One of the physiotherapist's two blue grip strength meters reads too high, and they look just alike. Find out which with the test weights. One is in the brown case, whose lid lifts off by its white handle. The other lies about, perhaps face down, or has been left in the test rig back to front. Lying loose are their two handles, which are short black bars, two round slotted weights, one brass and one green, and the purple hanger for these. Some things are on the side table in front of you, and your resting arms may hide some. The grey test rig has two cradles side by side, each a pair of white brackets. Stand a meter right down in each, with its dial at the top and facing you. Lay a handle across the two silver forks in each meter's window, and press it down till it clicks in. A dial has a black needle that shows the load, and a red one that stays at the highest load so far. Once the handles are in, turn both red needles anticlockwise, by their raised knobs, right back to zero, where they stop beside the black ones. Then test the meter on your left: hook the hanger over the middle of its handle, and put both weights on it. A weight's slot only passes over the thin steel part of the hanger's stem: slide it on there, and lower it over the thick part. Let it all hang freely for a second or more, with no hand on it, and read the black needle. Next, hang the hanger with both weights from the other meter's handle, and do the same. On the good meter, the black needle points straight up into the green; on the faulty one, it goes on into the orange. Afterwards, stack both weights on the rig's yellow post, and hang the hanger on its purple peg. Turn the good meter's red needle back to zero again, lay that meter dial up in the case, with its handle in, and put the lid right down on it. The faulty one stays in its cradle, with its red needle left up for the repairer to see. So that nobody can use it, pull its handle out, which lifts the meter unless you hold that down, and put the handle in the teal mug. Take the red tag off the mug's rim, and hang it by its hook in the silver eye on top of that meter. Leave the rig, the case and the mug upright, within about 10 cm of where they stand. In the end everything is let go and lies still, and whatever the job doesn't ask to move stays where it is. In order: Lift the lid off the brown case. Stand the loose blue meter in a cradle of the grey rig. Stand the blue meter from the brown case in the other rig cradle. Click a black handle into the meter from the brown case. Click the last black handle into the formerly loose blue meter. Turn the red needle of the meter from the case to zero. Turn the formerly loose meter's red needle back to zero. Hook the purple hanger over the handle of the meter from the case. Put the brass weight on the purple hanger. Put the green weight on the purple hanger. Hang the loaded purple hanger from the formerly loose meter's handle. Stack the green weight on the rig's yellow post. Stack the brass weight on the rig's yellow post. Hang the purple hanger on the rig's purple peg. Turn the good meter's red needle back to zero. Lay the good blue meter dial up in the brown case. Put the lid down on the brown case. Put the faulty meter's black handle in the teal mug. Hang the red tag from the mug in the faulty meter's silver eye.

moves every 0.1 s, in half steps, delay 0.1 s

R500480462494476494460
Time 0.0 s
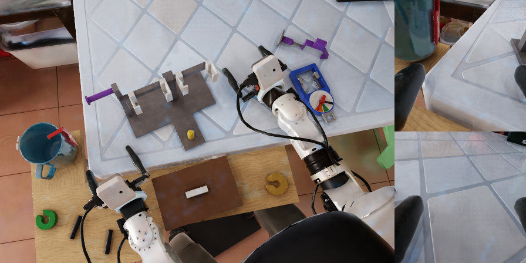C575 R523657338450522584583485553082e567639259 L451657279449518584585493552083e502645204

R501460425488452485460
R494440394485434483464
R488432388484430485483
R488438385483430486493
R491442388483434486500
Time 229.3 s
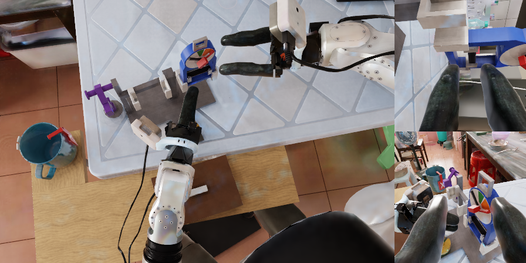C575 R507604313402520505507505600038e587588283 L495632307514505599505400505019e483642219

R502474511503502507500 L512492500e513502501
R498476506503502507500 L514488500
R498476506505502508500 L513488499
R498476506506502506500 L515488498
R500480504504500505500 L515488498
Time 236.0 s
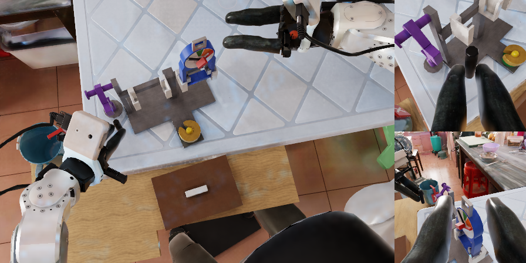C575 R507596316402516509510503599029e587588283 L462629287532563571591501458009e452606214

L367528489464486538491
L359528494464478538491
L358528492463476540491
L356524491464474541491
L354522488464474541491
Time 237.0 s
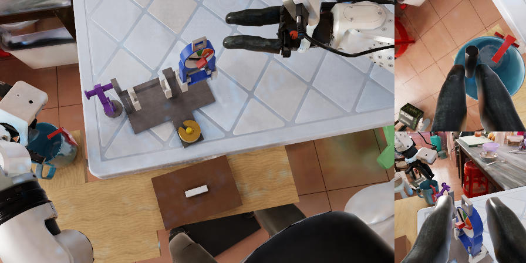C575 R508596316402516509510504599029e587589283 L421637288489593535588525461009e457596238

L481494488502492504491
L484492492503492502491
L489496495502494501491
L492498497
L497498498
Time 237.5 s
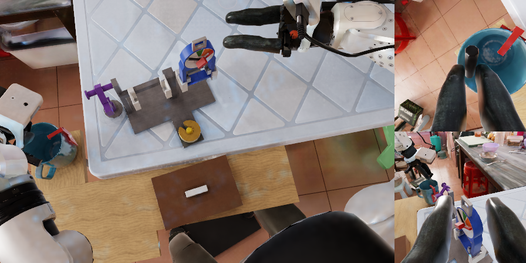C575 R508596316402516509510503599029e587589283 L419637287487593534589526463009e457596238

hold
hold
hold
hold
L505508496496496495491
L510516492493492493491
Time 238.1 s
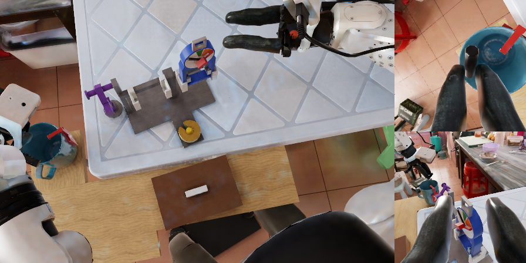C575 R507596316402516509510503599029e587589283 L419636286486593535589526464009e457596238

L508530491493492493491
L503538492495496497491
L501544498
L500542500
L502526501
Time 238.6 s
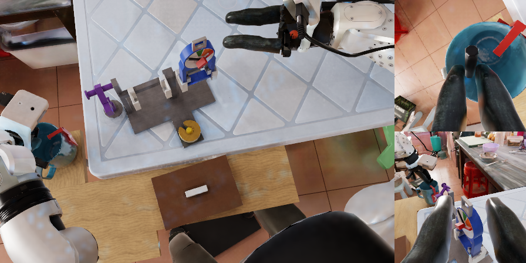C575 R507596316402516509510503599029e587589283 L420643285488595530591523466009e458598239

L502510501
hold
hold
hold
L500512500
L500524500
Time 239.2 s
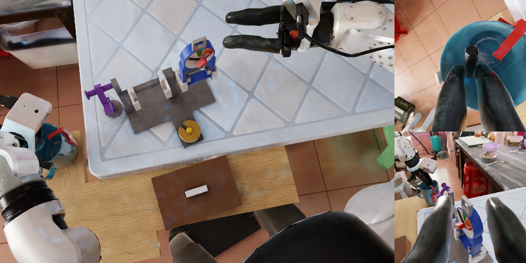C575 R508596316402516509510503599029e587589283 L420646285488594531591523466009e458600239

L500534500
L500534500
L500530500
L498524499
L500516500
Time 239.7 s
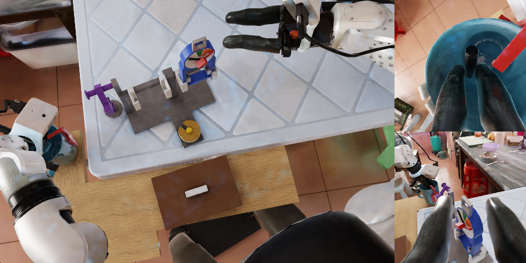C575 R508596316402516509510503599029e587589283 L420652285488594531591522466009e459603241

L500510500
L500504500500500500514
L498504499500498500507
hold
hold
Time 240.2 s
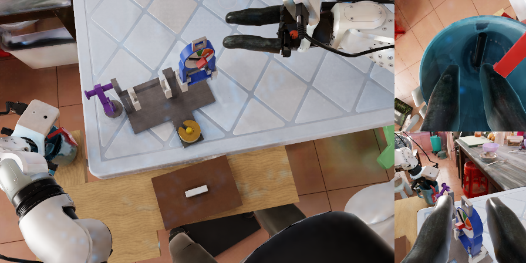C575 R508596316402516509510503599029e587589283 L420654285488594531592522467017e460603242

hold
hold
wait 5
L500486500
L500474500
L501450498
